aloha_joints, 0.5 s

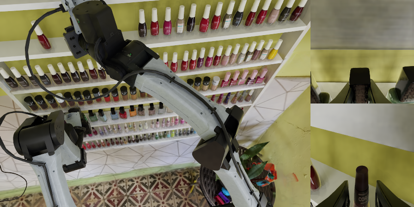R joints 47 129 145 -27 17 3, 470 179 356, 86 49 -17, 50 -87 0, 31. L joints 9 141 43 84 9 2, 480 301 -80, 97 0 -25, 0 -100 0, 16. Camera -28 40 677, 57 -9 -82, -15 -99 0
[0.159, 2.457, 0.742, 1.464, 0.153, 0.041, 0.16, 0.816, 2.244, 2.536, -0.469, 0.289, 0.052, 0.31]

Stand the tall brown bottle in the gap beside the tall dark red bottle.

[0.159, 2.457, 0.742, 1.465, 0.152, 0.041, 0.29, 0.815, 2.246, 2.536, -0.469, 0.288, 0.056, 0.12]
